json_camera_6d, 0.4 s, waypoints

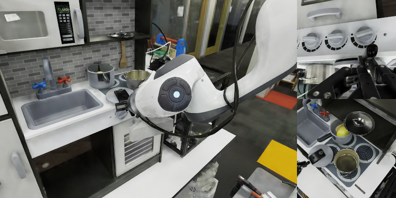R -72 24 676, -37 10 93, -91 17 -38, 14. Camera 377, 4 -87 -49
{"arm": {"position": [-0.072, 0.024, 0.676], "rotation": [0.195, 0.981, -0.028, -0.910, 0.170, -0.378], "gripper": 0.014}}

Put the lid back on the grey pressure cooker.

{"arm": {"position": [-0.031, -0.039, 0.607], "rotation": [0.209, 0.975, -0.071, -0.918, 0.171, -0.359], "gripper": 0.000}}
